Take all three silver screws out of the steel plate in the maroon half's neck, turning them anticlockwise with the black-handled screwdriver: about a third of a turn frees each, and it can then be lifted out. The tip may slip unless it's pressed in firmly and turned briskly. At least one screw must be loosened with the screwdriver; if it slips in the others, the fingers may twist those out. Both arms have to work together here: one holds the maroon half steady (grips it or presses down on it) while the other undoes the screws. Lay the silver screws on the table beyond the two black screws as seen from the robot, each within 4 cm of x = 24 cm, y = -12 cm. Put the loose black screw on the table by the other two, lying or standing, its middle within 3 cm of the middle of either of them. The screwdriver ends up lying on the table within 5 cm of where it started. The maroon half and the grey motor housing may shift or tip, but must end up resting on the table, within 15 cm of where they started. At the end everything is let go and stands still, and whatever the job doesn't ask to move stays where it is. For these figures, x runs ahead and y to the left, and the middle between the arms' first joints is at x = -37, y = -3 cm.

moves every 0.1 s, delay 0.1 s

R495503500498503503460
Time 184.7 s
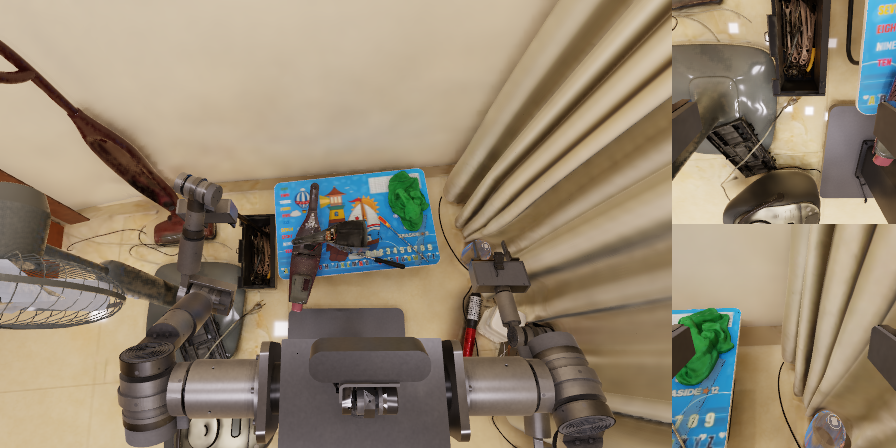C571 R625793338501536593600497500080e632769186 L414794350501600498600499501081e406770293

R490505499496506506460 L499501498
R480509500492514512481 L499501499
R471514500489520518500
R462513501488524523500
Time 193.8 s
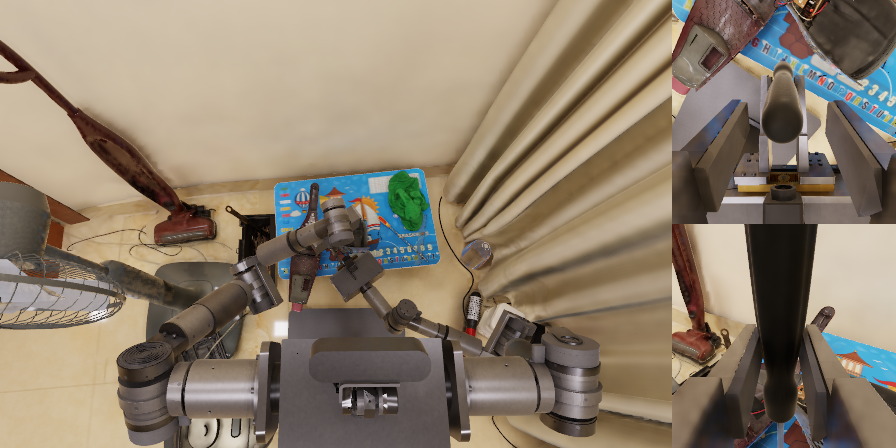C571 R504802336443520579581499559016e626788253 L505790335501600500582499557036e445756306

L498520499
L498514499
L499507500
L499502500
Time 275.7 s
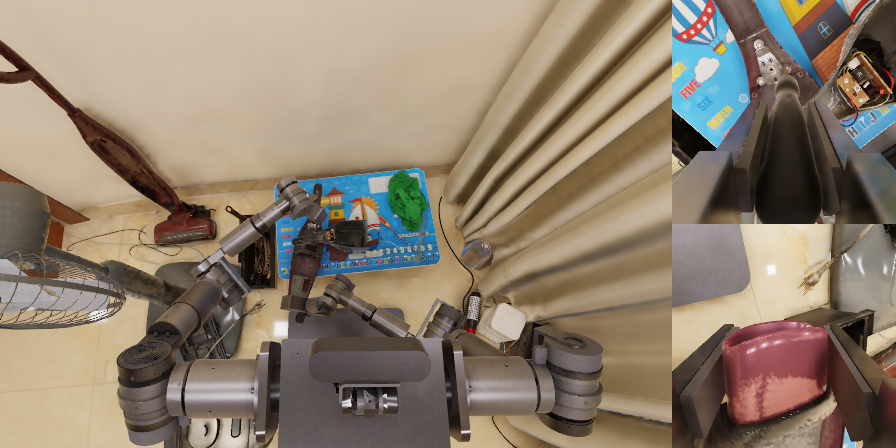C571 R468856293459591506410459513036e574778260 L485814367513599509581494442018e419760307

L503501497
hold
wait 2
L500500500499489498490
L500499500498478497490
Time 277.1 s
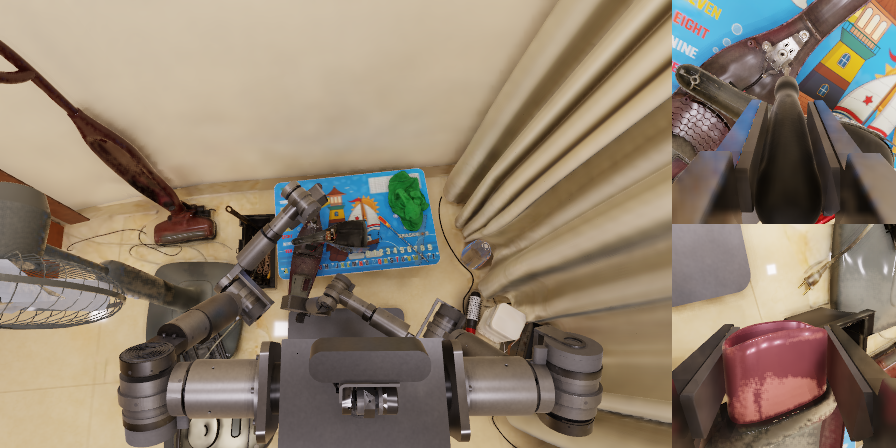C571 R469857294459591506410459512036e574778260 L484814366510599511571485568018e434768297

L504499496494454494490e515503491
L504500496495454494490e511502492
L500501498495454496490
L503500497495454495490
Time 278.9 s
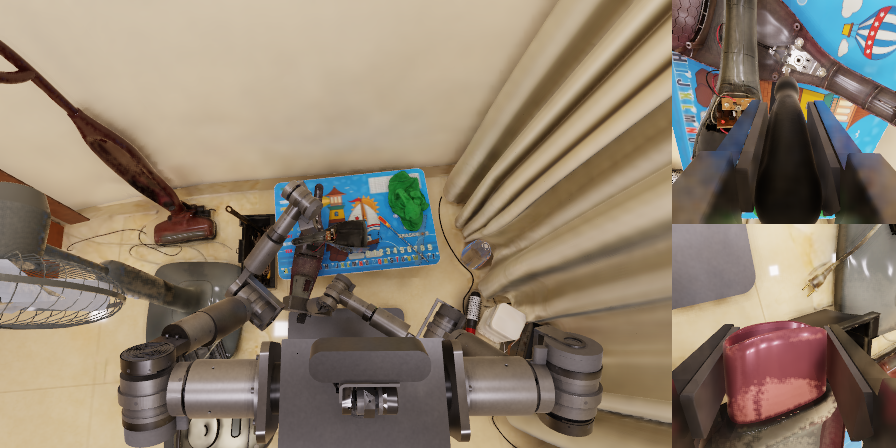C571 R470858293460592506409460512036e574779259 L485812363511599510476493597018e440769293

L497500502
hold
hold
hold
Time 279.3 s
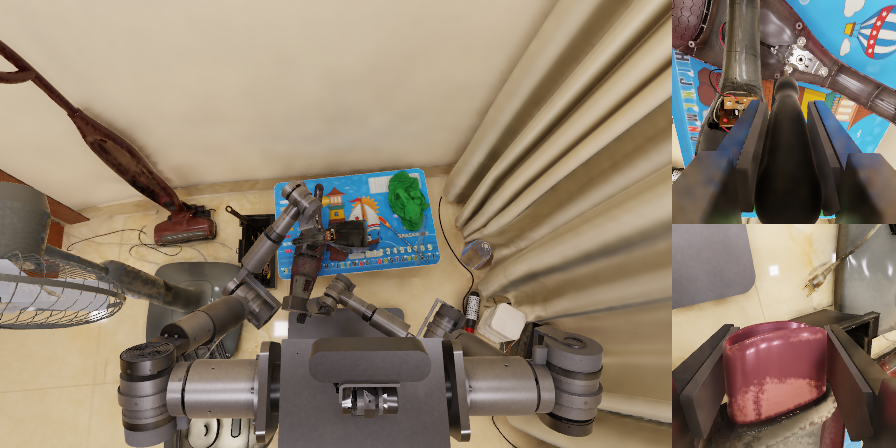C571 R470858293460592506409460512036e574779259 L485811363511599510476493597018e439768295

hold
hold
R500501500500500500523 L500498500
R500500500500500500524 L500497500500501500490
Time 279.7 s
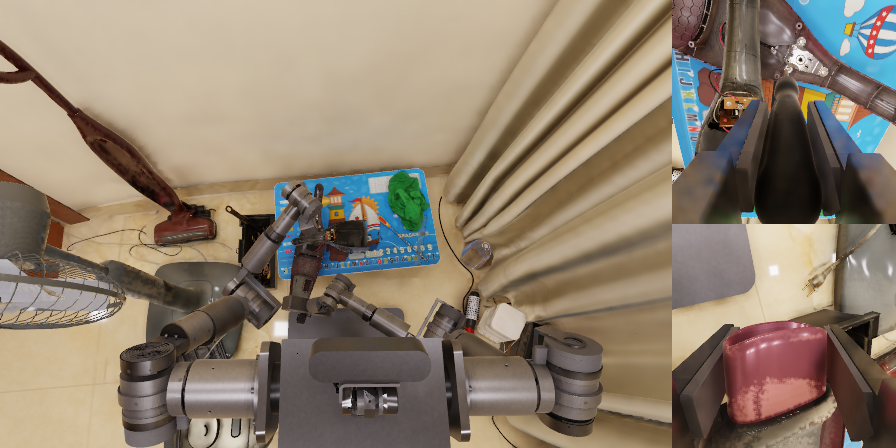C571 R469858293460592506409460512040e574779259 L485811363511599510476493597018e438768295

R500500500500500500515 L500494500500503500490
L500490500500504500490e488495511
R503494500 L500486501501505501490e486492515
R506487500 L497483502501506502490
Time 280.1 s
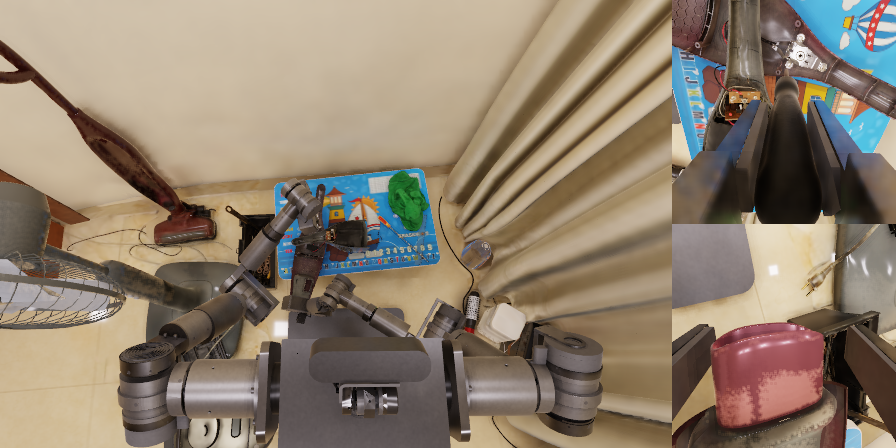C571 R469857293460592506409460512058e575779259 L485808363511599509481493598018e437767297

R512473499 L500479501500508501490
R518462498 L501476502500509501490
R525456505499502503500 L501473502501510501490e491483520
R531454512498504505500 L502471501501511501490e488481522
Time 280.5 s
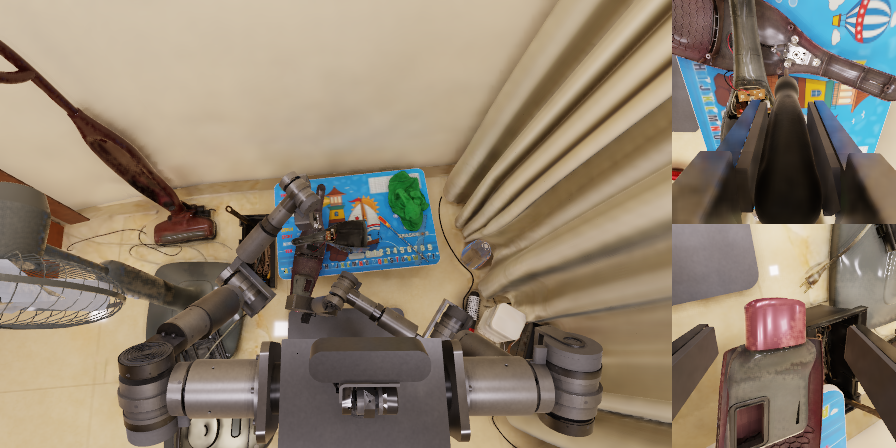C571 R475844293460591506410459513058e581781260 L485799363510599508493493600018e435762303

R536459522498507506500 L500473499501512503490
R540463527497509507500 L503474495500513502490
R541465528496510507500 L506482493500515502490
R541466529496510507500 L507489493501516502490e491485514
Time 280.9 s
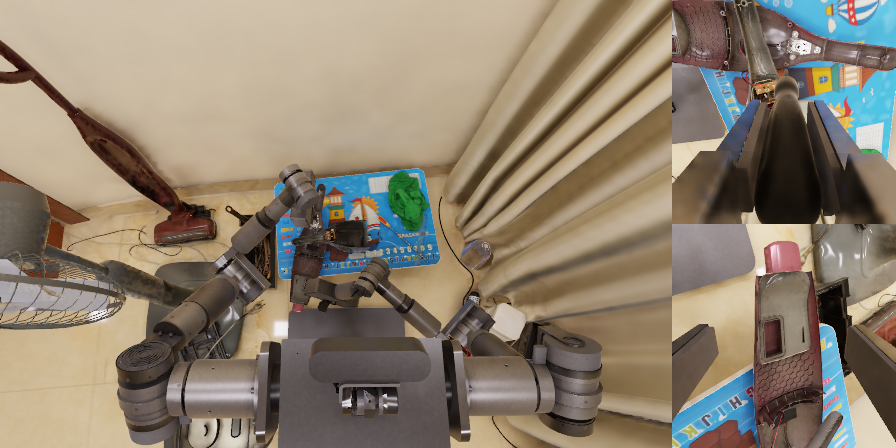C571 R492824303451587506417451526058e595785262 L486788361508600506516493598018e432755311

R541465529496509508500e533503510 L507493491500515502490e488486514
R541464529496510508500e532501510 L502494493500515503490
R527478520494517513500 L506496490500516503490
R511490510491523519500 L508498487500516502490
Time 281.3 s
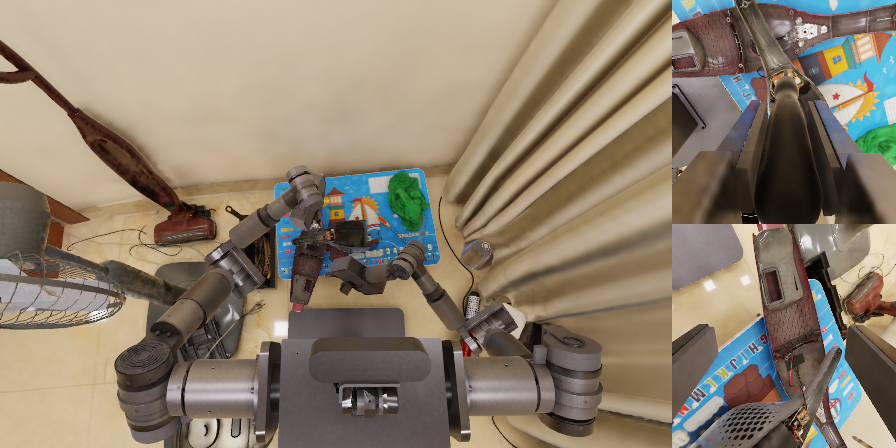C571 R505810312441580508429443541058e606786261 L489786357506600504537494593018e430751314

R508498501488524520500 L509499486500515502490
R508498501487525520500 L509500486500515502490
R508498500487525521500 L510499485500516502490e502495504
R506498500487525521500 L510499485500516502490e503495503
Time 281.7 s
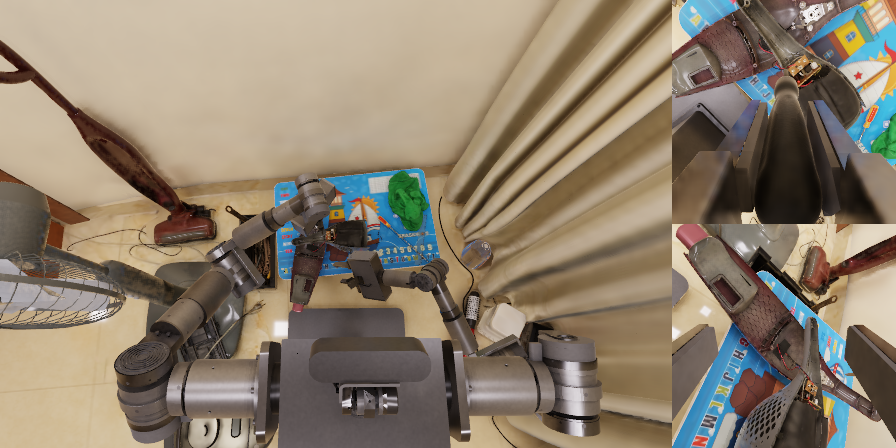C571 R508806316424561522470436571058e611789239 L493786351504600502558496581018e431750315

R507498499487524520500 L509500486500516503490
R506497499487524521500 L509501486500515503490
R505498499487525521500 L511503486500514502490
R505498499487524521500 L511506485500513501490
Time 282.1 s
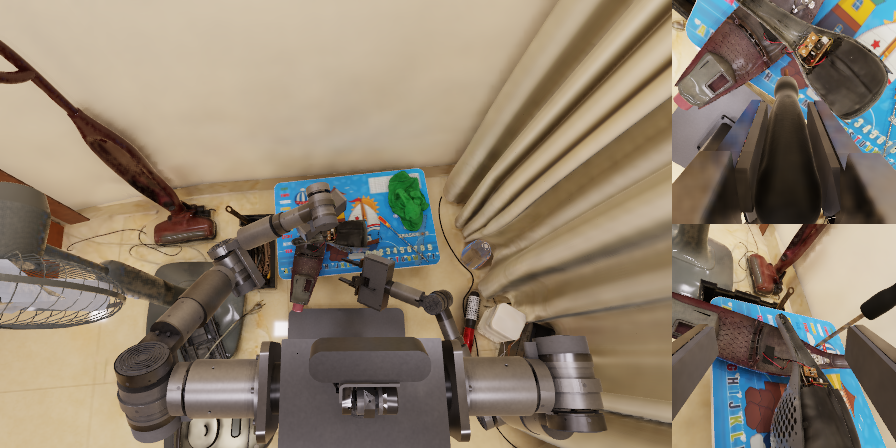C571 R511802319420538547526450583058e607784212 L497786344500600501578499563018e434749315

R504498499487524521500e485481457 L511511485500507501490e511512489
R504498500487524521500 L512516486e513516485
R501498499488524521500 L513516486
R500499501488524521500 L509514489
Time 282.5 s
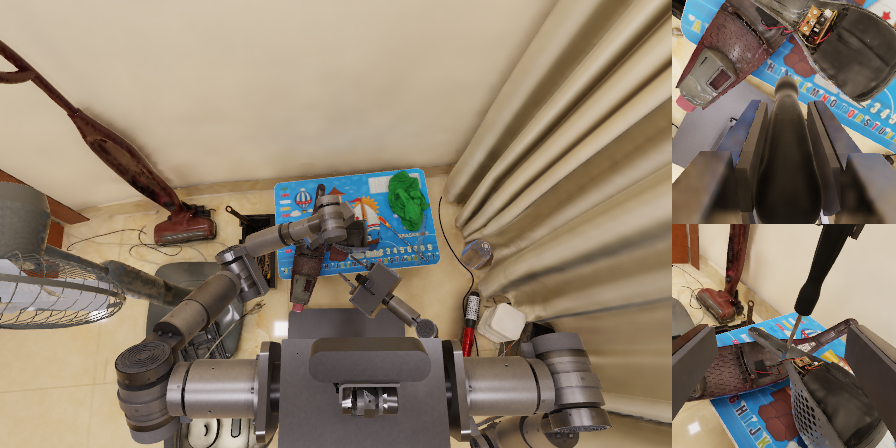C571 R514800321430525567563477574058e602778198 L501791339499600502582500558018e437752313

R492501508491516516500 L507511492
R486502517494509509500 L505509494e507510489
R488500519498504504500e484505515 L503506496e507510489
R489501515e490505514 L504504496
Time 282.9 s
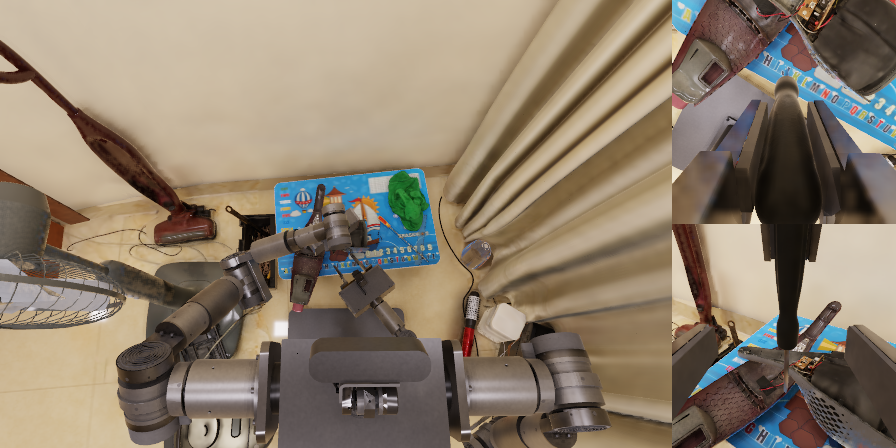C571 R511801325442521579581500559058e599777197 L504795336499600502582500557018e439755310

R494501508 L502502498
R498499502
hold
hold
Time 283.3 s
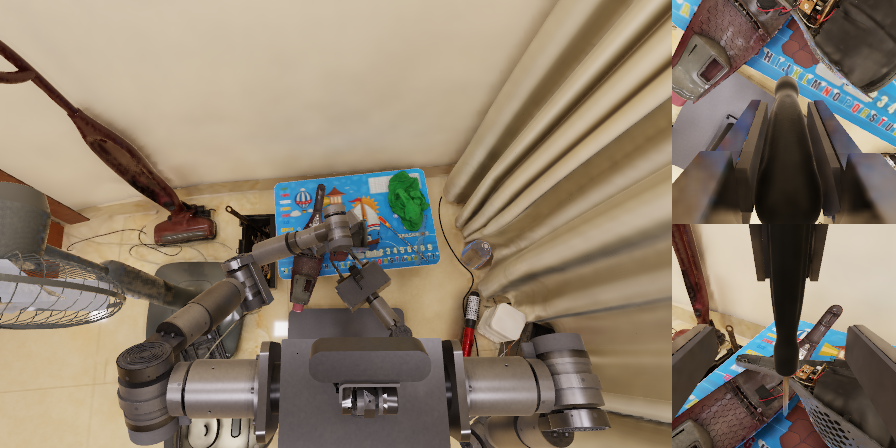C571 R509801328443520579581500559058e596778200 L504796336499600501582500557018e440756308

R495502507500500500478e491500505
R491504514500500500478e487502512
R489503517500500500493
R488503518
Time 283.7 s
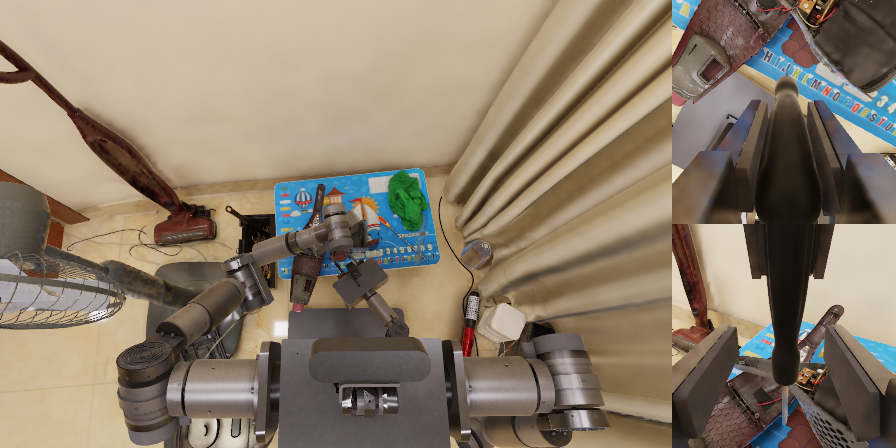C571 R506802332443521579581499559038e593779203 L504796336499600501582500557018e440756308

R493501511e498505513
R498499503e504503506
hold
hold
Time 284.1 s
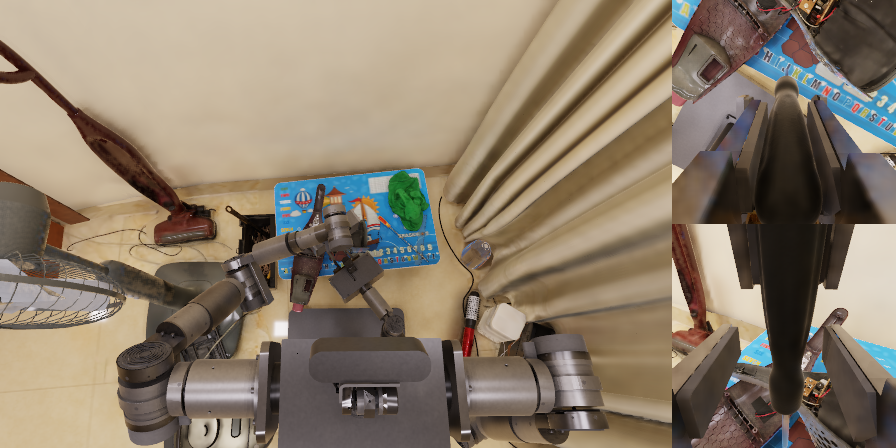C571 R504803335442521579581500559037e591780207 L504796336499600501582500557018e440756308

R500500500500500500495
R500500500500500500495
R500500500500500500489
R500500500500500500489
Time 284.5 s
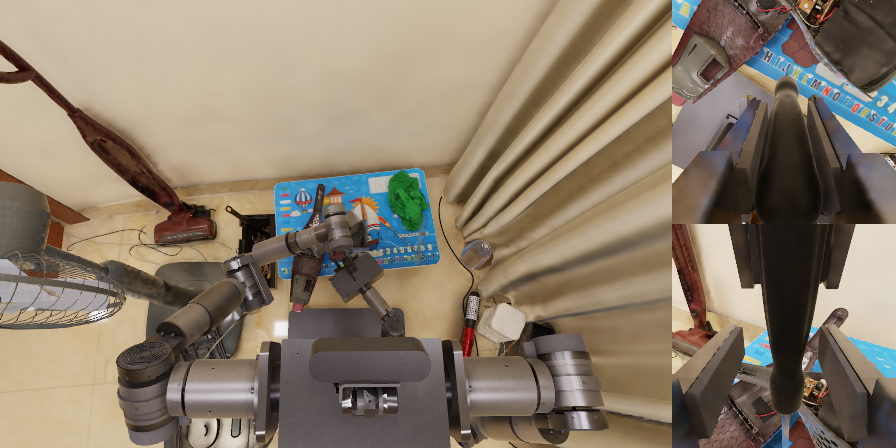C571 R504803335442521579581500559030e591780207 L504796336499600501582500557018e440756308

R500500500500500500489
R500500500500500500489
R500500500500500500490
R500500500500500500492
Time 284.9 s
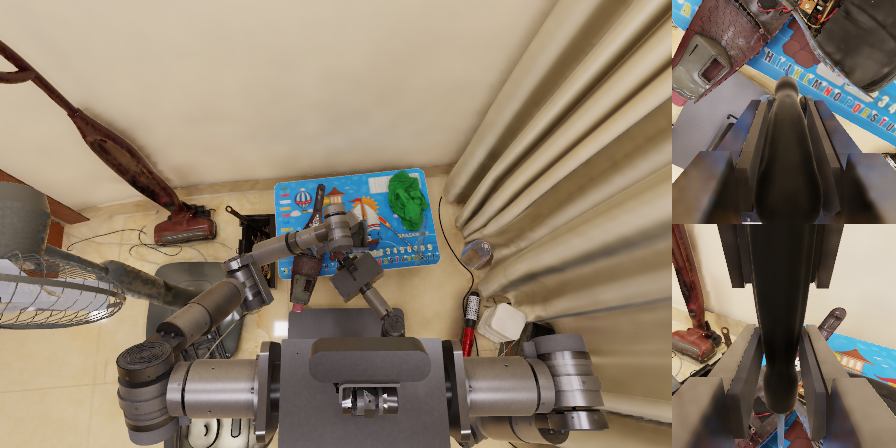C571 R504803335443521579581500558016e591780207 L504796336499600501582500557018e440756308

R500500500500500500493
R500500500500500500495
R500500500500500500495
R500500500500500500505
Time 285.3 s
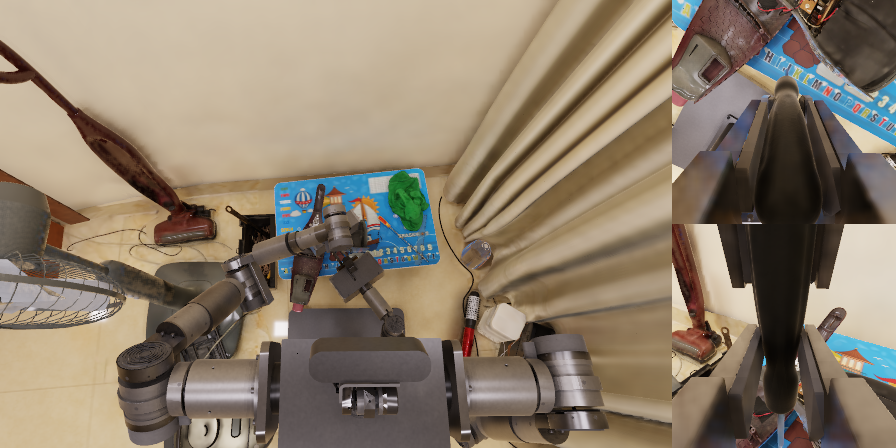C571 R504803335443521579581500558015e591780207 L504796336499600501582500557018e440756308

hold
hold
hold
L500500500500500500518
L500500500500500500518
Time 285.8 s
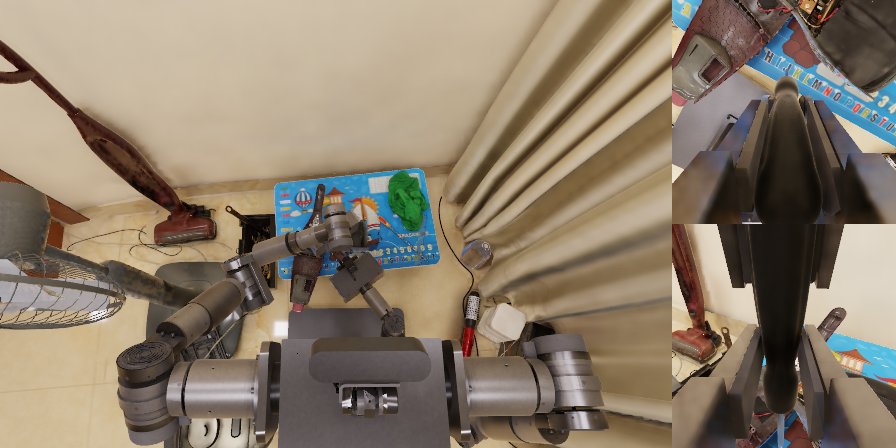C571 R504803335443521579581500558015e591780207 L504796336499600501582500557022e440756308

L500500500500500500508
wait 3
L500497500
L500494500
L501487500
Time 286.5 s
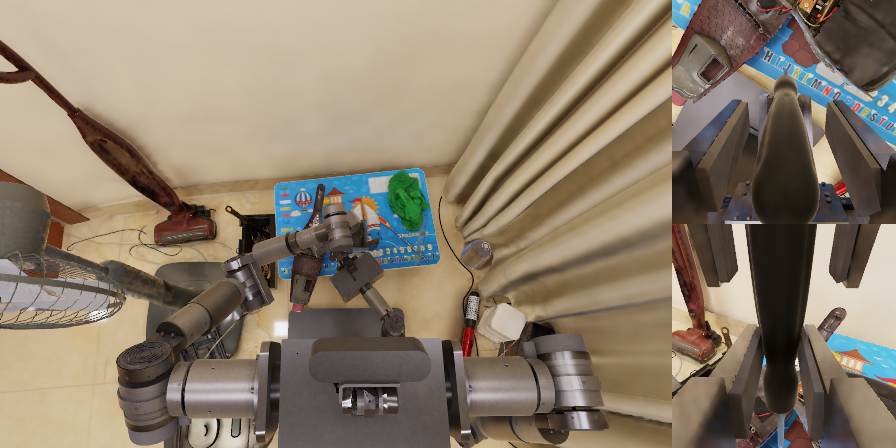C571 R504803335443521579581500558015e591780207 L504796336499600501582500557035e441756308

L501481500
L499473503
L496468505
R507502500497503502500 L486480514505507499500
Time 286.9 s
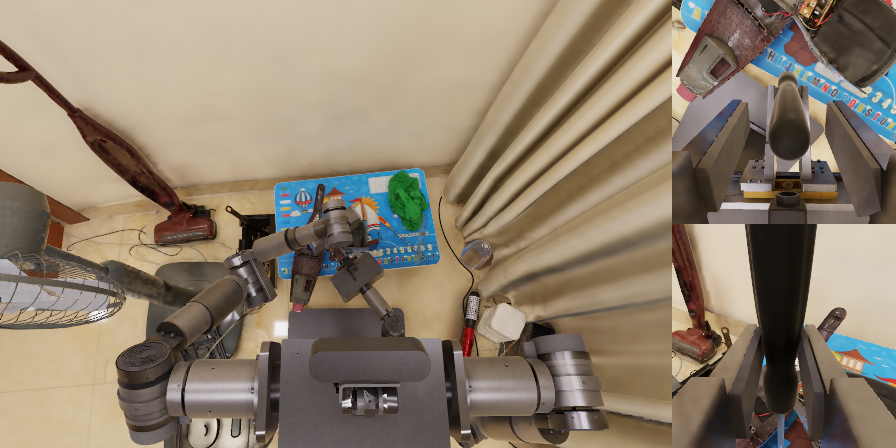C571 R504803335443521579581500558015e590779206 L503787336498600501582501557035e441753311

R514504499494506503500 L476494523510514499500
R529509497487513507500 L470507527511514501500
R542513496481520511500e444454465 L470514528511513501500
R551518495477524513500e451455474 L476519529510512501500
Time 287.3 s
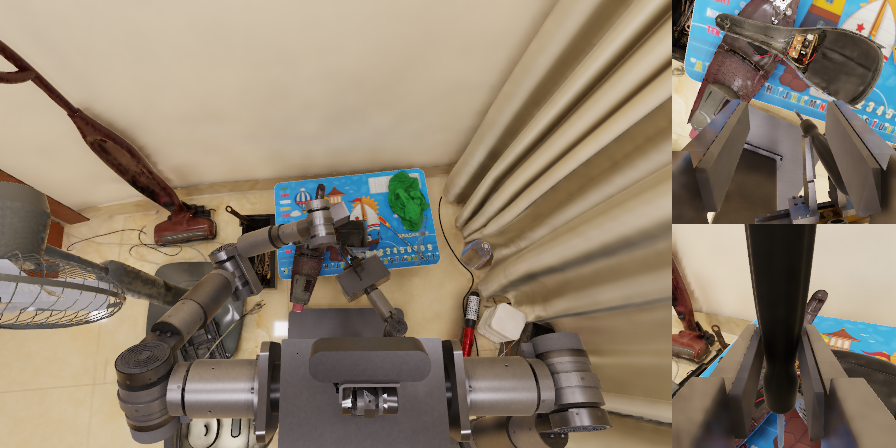C571 R513806335452528583588513546015e579771199 L495785345502599514592493540035e431752314

R554519495477524513500 L482524530509512501500e478517488
R546520497477525513500 L487526530508511501500e486522482
R543524499474527513500 L492529525506510500500
R543529501470533515500 L492528526507511501500
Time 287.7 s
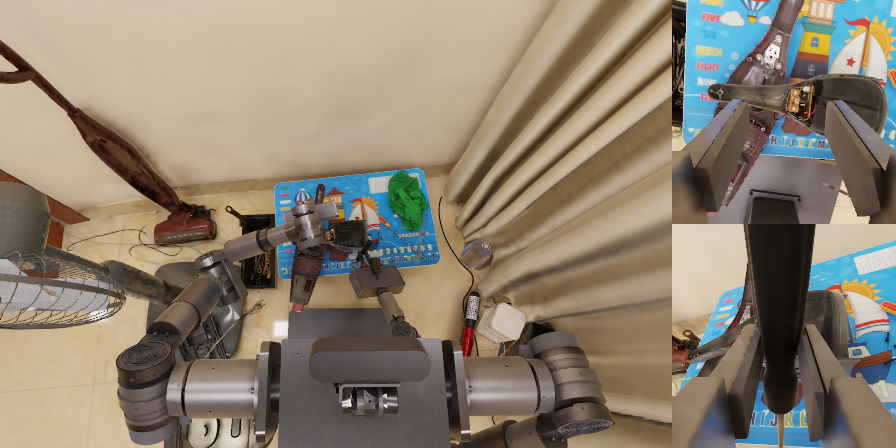C571 R528813333469548582591539512015e568762194 L490795360507595529598488518035e420758309

R549533503465539516500e508527534 L490528528508511501500e486518483
R554537505462545517500e505531549 L490528528508511501500e490522478
R561538508460550516500e504534563 L493530525507511500500
R560535511460552515500e503534575 L492529525508511501500
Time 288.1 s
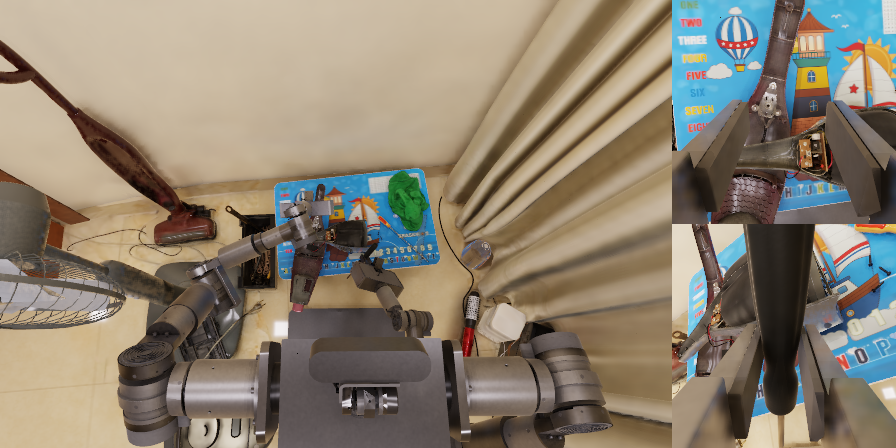C571 R531822332477567570583551479015e568766201 L488805371512591539599487500035e414763304

R553529513463549514500e502530582 L490529525508511501500e491516480
R540522514468542513500e501521581 L493528517506509501500e499521475
R521514518477528512500 L496529508503505500500
R514517511479524513500 L499525504502504500500
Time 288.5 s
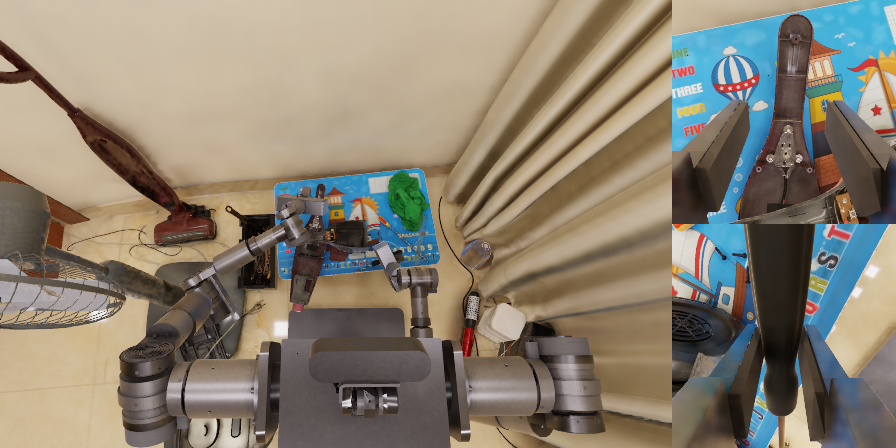C571 R549835333494593536540535415015e569775228 L485816381518587547598489483035e410768298

R513518508478524513500e507503555 L498524501e509513483
R512518508480521512500e513504552 L500523499e515516480
R513517510482519510500 L504524493
R510517507489512506500 L503523494
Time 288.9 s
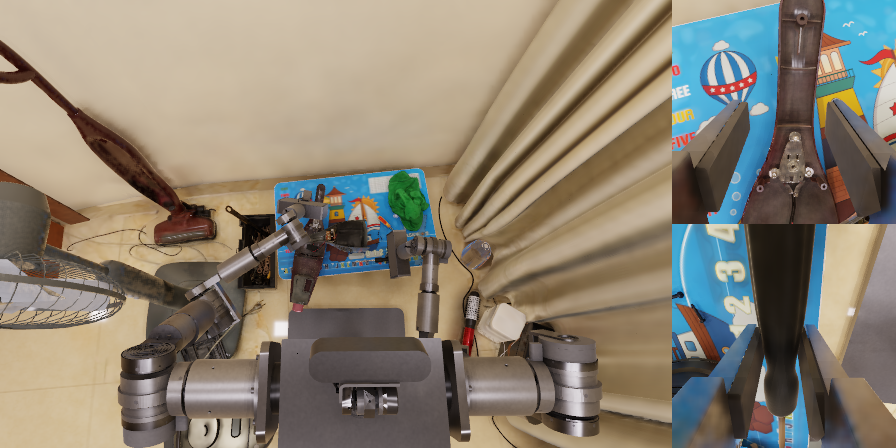C571 R553844335483598507503508400015e571776249 L485825382518586548598490481035e413773292

R505517507496506503500e521508515 L502523494
R503520504498502501500e526511508 L502521494e511510485
R506524504 L501520495e512510484
R504520504 L503515494
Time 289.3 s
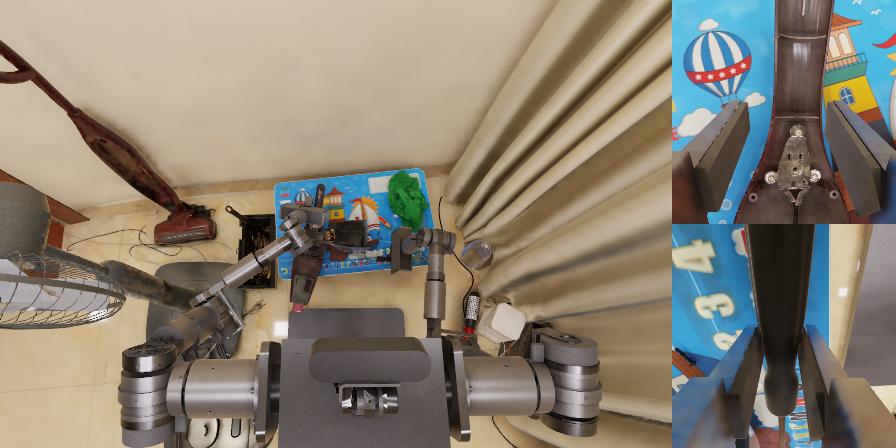C571 R555852337479598501495500400015e577778257 L486834380518586548598490481035e415776287

R501516502e518507504 L501510496
R501508501e516506503 L500505499
R505503500
hold
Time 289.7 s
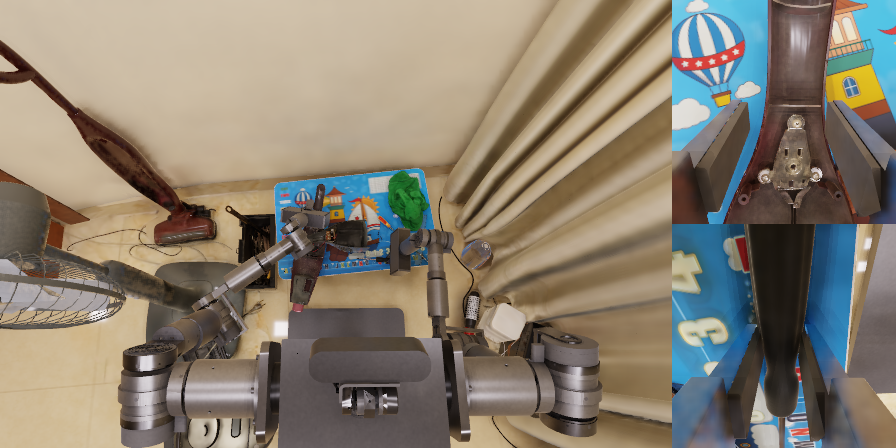C571 R555857338479598501495499400015e582780258 L486838379518586548598490481035e416777285

hold
R500500501500500500514
R500500500500500500508
hold
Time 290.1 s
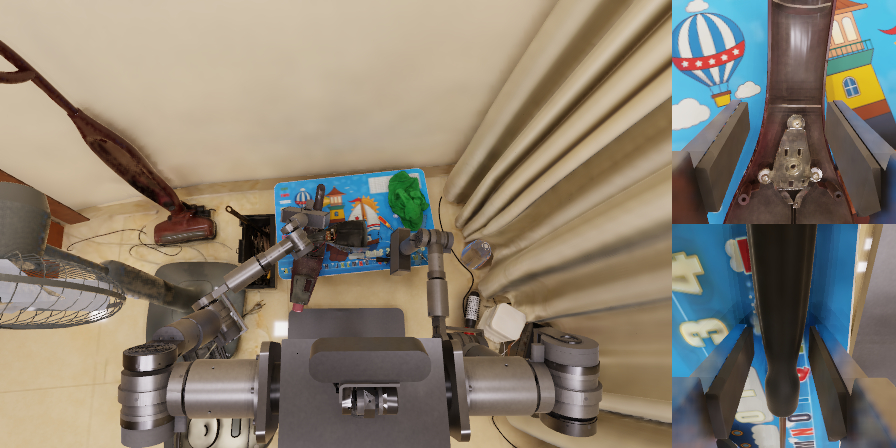C571 R555857338479598501495500400025e582780259 L486838379518586548598490481035e416777285

hold
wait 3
R500496500
R500492501
R500486501
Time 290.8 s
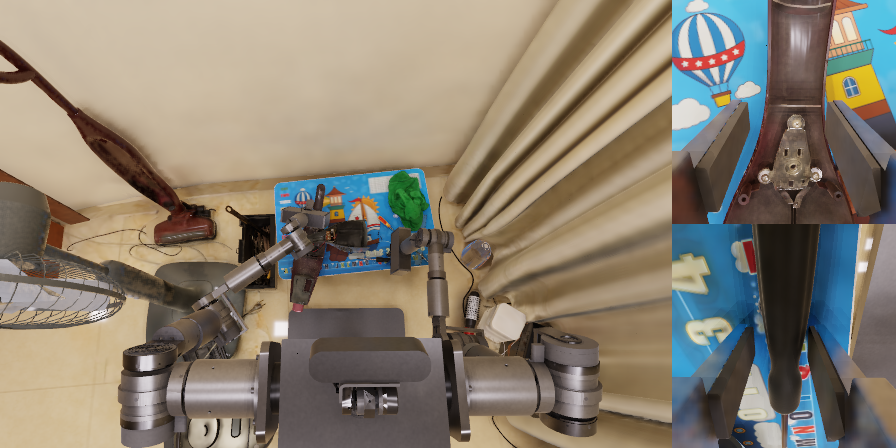C571 R555856338479598501495500400024e582780259 L486838379518586548598490481035e416777285

R500481500e513505503
R499488501e514505503
R505498502
hold
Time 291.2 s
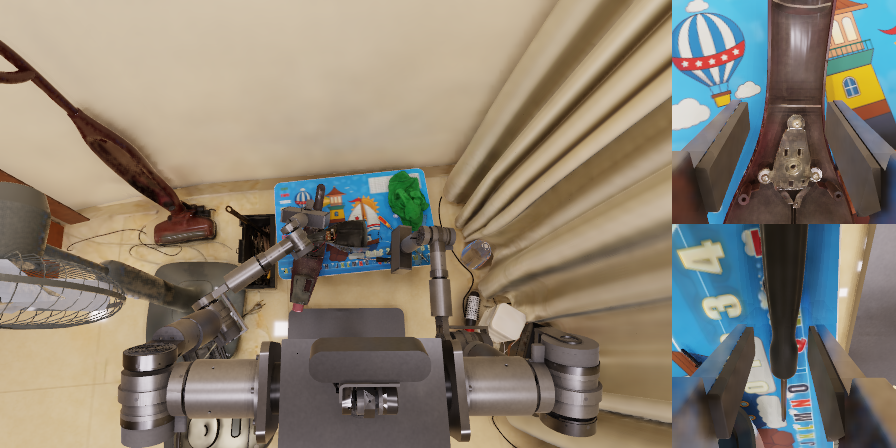C571 R555851338479598501495500400024e585781259 L486838379518586548598490481035e416777285

hold
hold
hold
R500493499500500500534
R501487497500500500534
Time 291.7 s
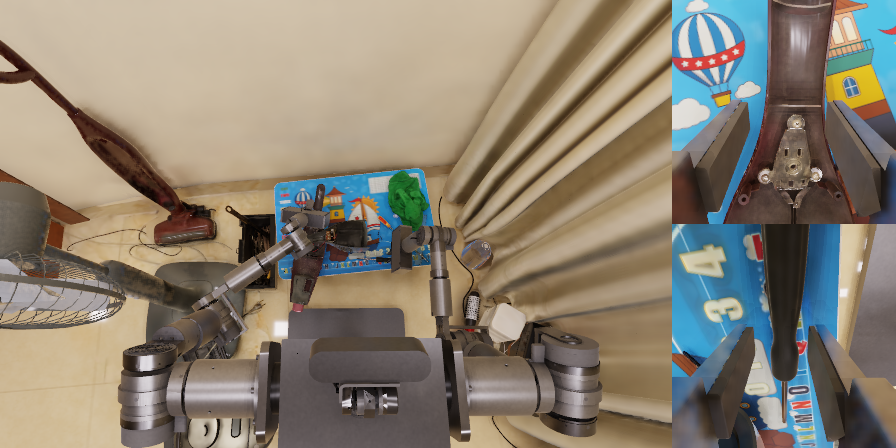C571 R555850338479598501495500400034e585781260 L486838379518586548598490481035e416777285

R497482495500490499515
R494480492499479498500e516502515
R490477490499467497500e519500526
R491475490499457495500
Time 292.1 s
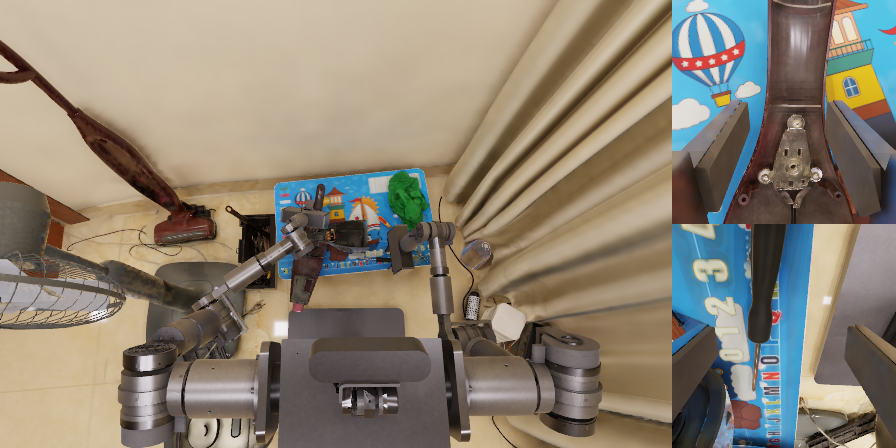C571 R553841333483598493526498404058e588781265 L486838379518586548598490481035e416777285

R487472490498454495500
R485471489499452495500
R483473489499451495500
R480475489499451495500
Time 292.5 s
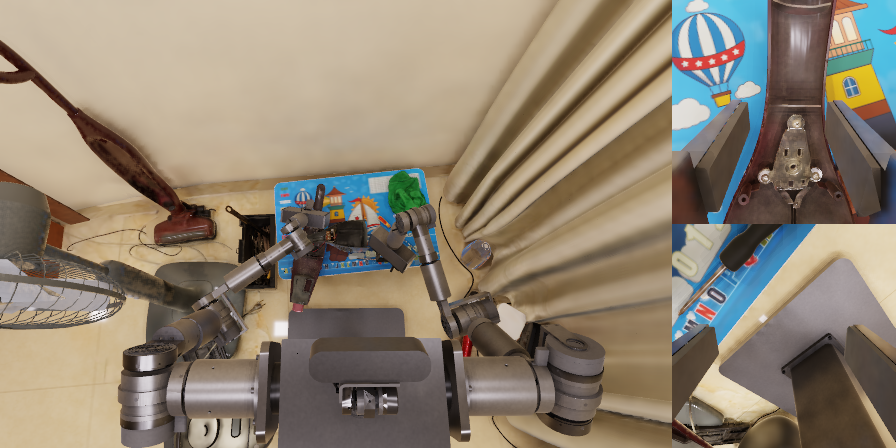C571 R547831327497598483579492440058e589778275 L486838379518586548598490481035e416777285

R478480489502452495500
R476485489505452496500e496492516
R473491487506451497500e498494512
R473495489507451498500
